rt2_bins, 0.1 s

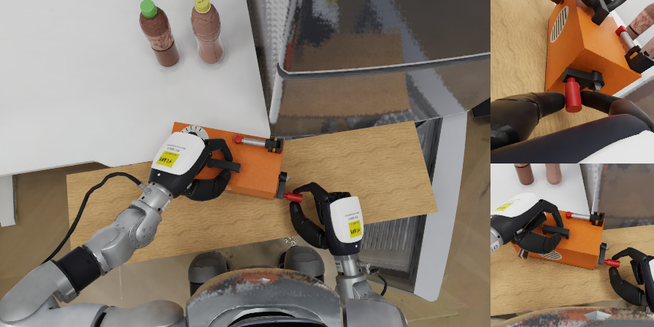R 213 -92 74, 52 75 -40, 79 -27 55, 16, tips -19 106 185, -18 136 193, -18 100 111, -38 101 108, -57 106 101. L 276 48 132, 0 -77 -63, 97 -15 19, 16, tips 9 107 186, 12 138 193, 12 102 112, 31 108 109, 50 113 101. Camera 117 22 891, 21 -1 -98, -5 -100 0

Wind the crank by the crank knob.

0 130 128 132 128 128 128 255 128 128 128 128 128 128 128 128 128 128 128 128 128 128 128 128 128 128 128 128 128 255 128 128 128 128 128 128 128 128 128 128 128 128 128 128 128
